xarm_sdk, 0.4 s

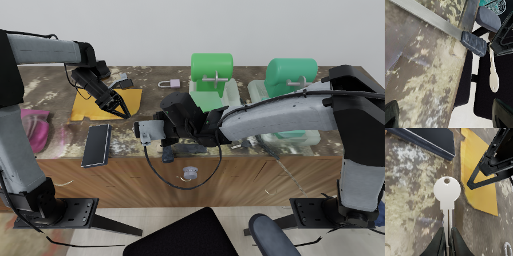R 234 140 101, 38 78 -51, 72 10 68, 7. L 294 237 95, -39 -67 -63, -64 -29 71, 79. Camera -80 6 535, 58 0 -81, 0 -100 0
right.set_servo_cartesian([233.5, 140.4, 100.5, 126.5, -31.6, 132.9])
right.set_gripper_position(58)
left.set_servo_cartesian([293.9, 236.9, 95.2, 131.4, -18.4, -45.8])
left.set_gripper_position(682)

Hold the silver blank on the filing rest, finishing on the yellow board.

right.set_servo_cartesian([233.7, 139.4, 98.6, 126.7, -31.6, 132.6])
right.set_gripper_position(0)
left.set_servo_cartesian([254.7, 213.9, 118.9, 131.9, -17.8, -45.4])
left.set_gripper_position(652)
